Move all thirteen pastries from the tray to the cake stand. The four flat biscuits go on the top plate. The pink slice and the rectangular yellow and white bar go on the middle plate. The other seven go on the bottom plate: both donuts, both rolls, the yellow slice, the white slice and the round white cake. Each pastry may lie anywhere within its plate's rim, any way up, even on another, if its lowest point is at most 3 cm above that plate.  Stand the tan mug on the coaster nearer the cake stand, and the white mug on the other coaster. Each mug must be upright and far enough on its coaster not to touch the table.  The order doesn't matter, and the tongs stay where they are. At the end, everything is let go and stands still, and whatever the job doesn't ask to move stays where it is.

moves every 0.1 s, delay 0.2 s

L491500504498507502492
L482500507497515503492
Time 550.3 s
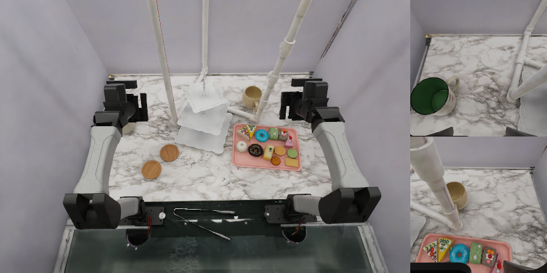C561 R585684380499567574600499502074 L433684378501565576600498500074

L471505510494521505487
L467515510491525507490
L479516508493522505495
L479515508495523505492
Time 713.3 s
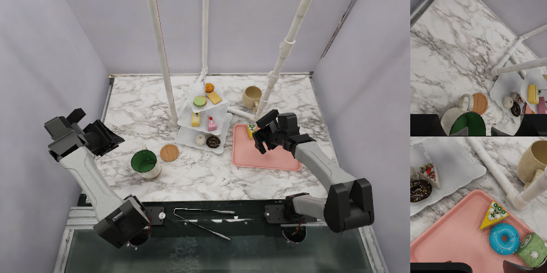C561 R564719367460572556578495563073 L423682346522569569576444531032

R531479523511479502500
R532480523512479501500
R533480525514478501500
R530479525515479501500
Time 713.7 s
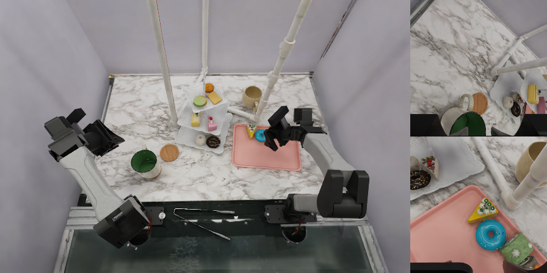C561 R574719370451572549568497573073 L423682346522569569576444531032

R532480526516480501500
R535482525516480501500
R532482524516482501500
R535484525516482501500
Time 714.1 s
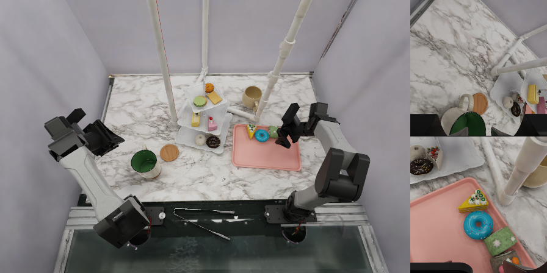C561 R585720373442570541556499583073 L423682346522569569576444531032

R536485524516482501500
R534486525516485500500
R531490521514486502500
R526492517511487504500
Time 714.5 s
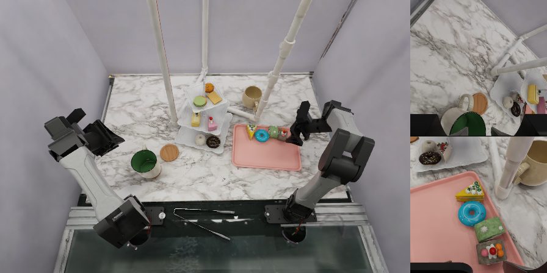C561 R595721376433567532544501590073 L423682346522569569576444531032

R524494516510490503500
R515496515511494501500
R505495513511496499500
R500494511508498500500
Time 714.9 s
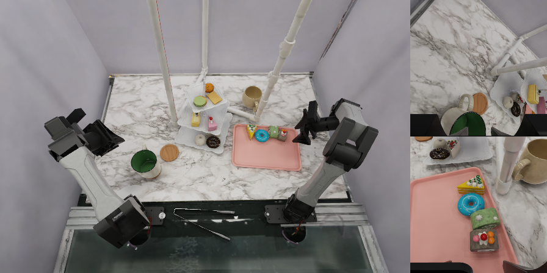C561 R602723378426563524534504594073 L423682346522569569576444531032

R498496509506499500500
R497498507505500501500
R494500505503500502500
R492501503
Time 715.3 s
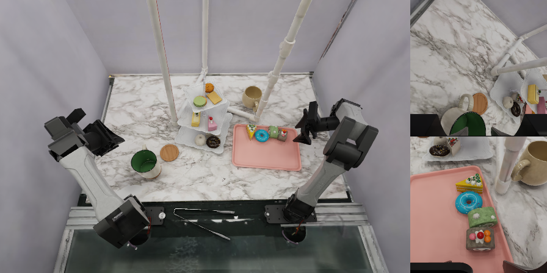C561 R602724379426563525532500595073 L423682346522569569576444531032

R492500504
R494498503
R496496503
R498494504
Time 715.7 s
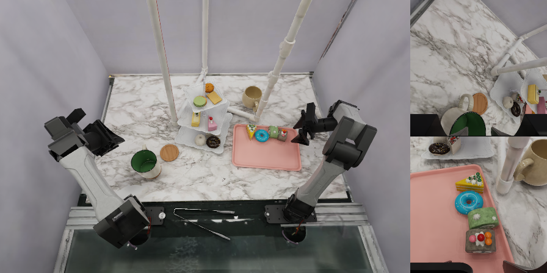C561 R601726379426562524531500595073 L423682346522569569576444531032

R498494505
R498494505
R498494505
R498494503
R499495503
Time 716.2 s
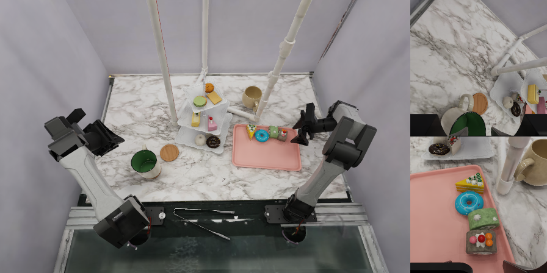C561 R600726379425562525531500595073 L423682346522569569576444531032

R500496502
R500496501
R501497501
R501497501
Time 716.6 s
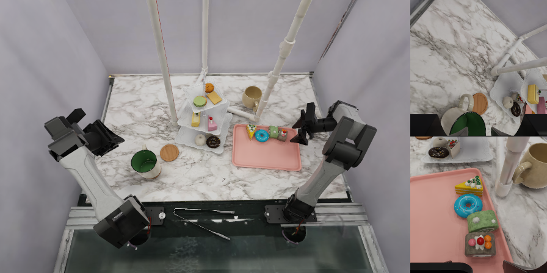C561 R600726380424560526532500595073 L423682346522569569576444531032

R501497501
R501497501
R501497501
R501497501
R501497501
R501497501
R501498501
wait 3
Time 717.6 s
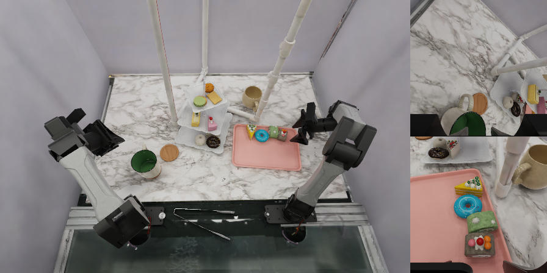C561 R600725380425560526532499595073 L423682346522569569576444531032

R494508503499500500500
R488515506
R484518503496500501500
R483520496494500503500
R487520496494501503500
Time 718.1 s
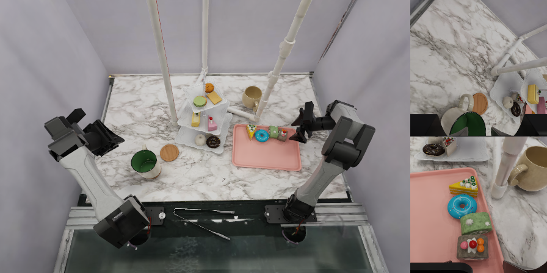C561 R599727383426561528531494595073 L423682346522569569576444531032

R489520496495501503500
R489519495495501503500
R489519494494501503500
R490519493494501503500
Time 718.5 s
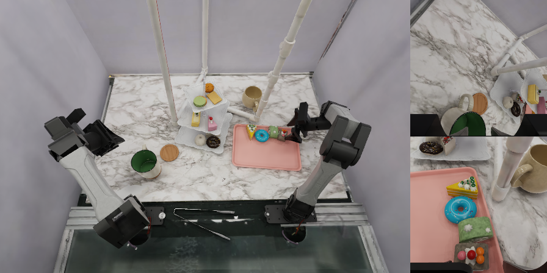C561 R595729385426561528531494595073 L423682346522569569576444531032

R490519494495500503500
R491519493495500503500
R492517493495500503500
R493516492494500503500
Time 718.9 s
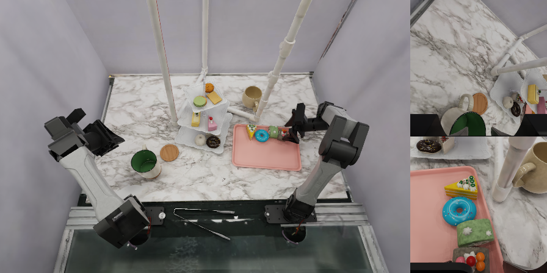C561 R594732385426562528531494595073 L423682346522569569576444531032

R494515492494500503500
R495514492495500503500
R495514492495500503500
R496514492495501503500
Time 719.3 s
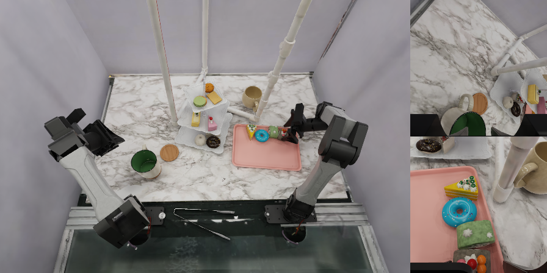C561 R593732385426562528531494595073 L423682346522569569576444531032

R496513494495501503500
R497509496496500502500
R499504498
hold
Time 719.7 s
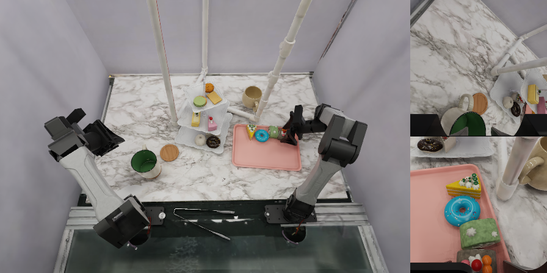C561 R592735384425561526531498595073 L423682346522569569576444531032

hold
hold
R500499501500500500495
R500499501501500500495
R504485508506500498490
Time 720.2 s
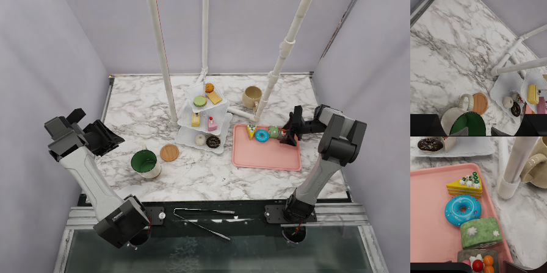C561 R592736384425561526531499595071 L423682346522569569576444531032

R508471514510500496490
R509467513510500496490
R509463511509500496490
R509467507507500497495
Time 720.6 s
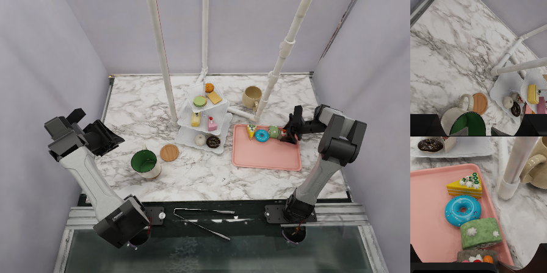C561 R592735384425561526531499595054 L423682346522569569576444531032

R508473504505500497490
R507478503503500498495
R508479502503500498490
R509479503503500498495
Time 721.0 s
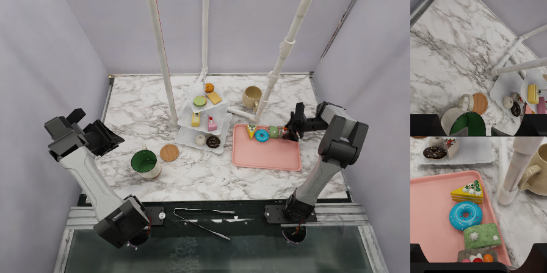C561 R591730383424560524531500595046 L423682346522569569576444532032

R510482504504501498495
R511485507505501497495
R511486508506501497505
R510487508506501497500
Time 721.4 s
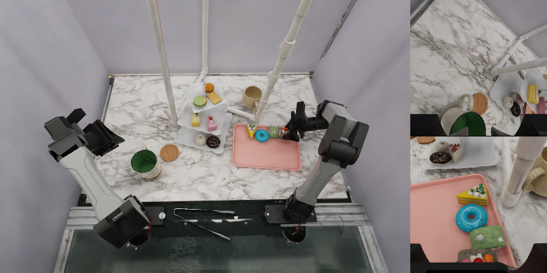C561 R591728381423560522530504595045 L423682346522569569576444532032

R510487507506501497500
R510487507505501497500
R508488506505501497500
R505490504504500497500
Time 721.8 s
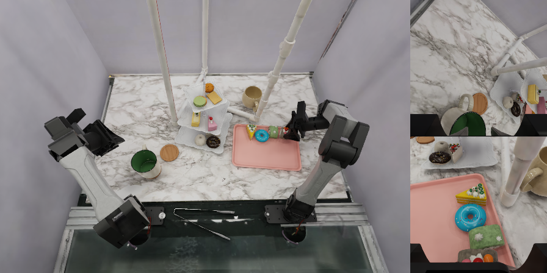C561 R592727382423560523530503595045 L423682346522569569576444532032

R503494502502500498500
R502498501
hold
R501502499
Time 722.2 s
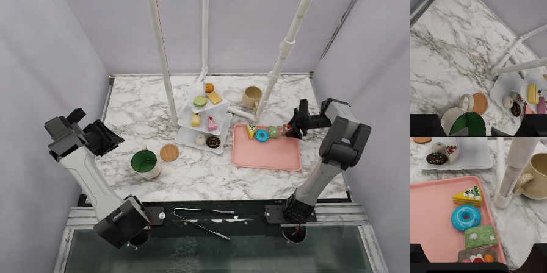C561 R593724383424560525531498595045 L423682346522569569576444532032

hold
R489501490496505498500
R477501481492509497500
R473501474488510499500
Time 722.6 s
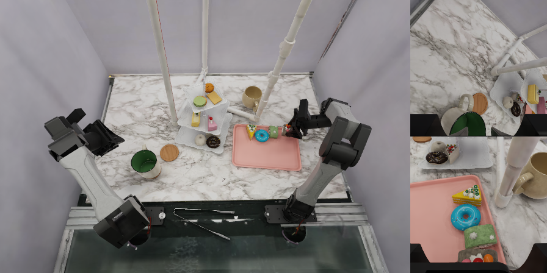C561 R594724383425561526531498595045 L423682346522569569576444532032

R464503469484514499500
R463507469485518498500
R468508469484516499500
R467505470486519499500
